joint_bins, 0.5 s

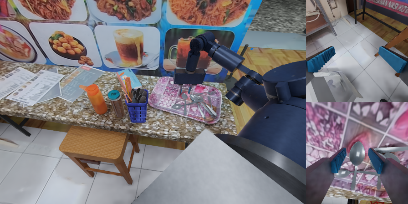R joints 139 -46 59 62 -128 97 42, 466 -616 39, 1 1 -100, -67 -74 -1, 46. L joints -81 -95 98 -77 28 22 -25, 580 421 -158, 75 1 -66, -1 -100 -3, 91. Torso joints 557. Base. Head -42 50. Camera 133 -55 682, 48 -43 -76, -67 -74 -1

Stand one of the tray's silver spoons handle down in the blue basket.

128 128 127 127 127 127 130 128 128 128 128 128 128 128 128 254 128 128 128 128 128 128
